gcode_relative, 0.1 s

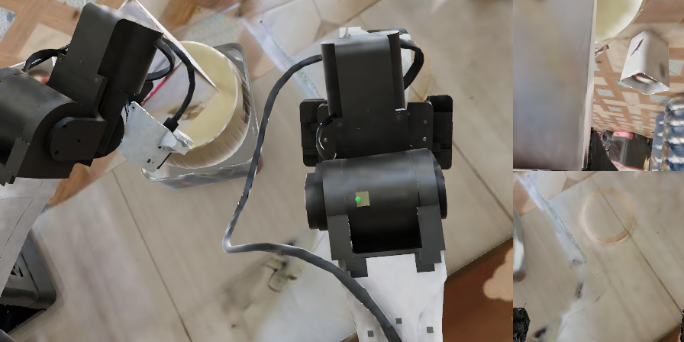R 374 -193 297, 56 -1 -83, 0 -100 1, 93. L 418 120 302, 55 38 -74, -73 65 -21, 2. Camera 146 -198 861, 28 21 -93, 6 -98 -20

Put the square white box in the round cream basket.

T1 G91 G1 X0.0 Y0.0 Z0.0 A0.0 B0.0 C0.0 S94.0
T2 G91 G1 X2.6 Y0.7 Z-7.9 A0.4 B1.0 C0.0 S0.0
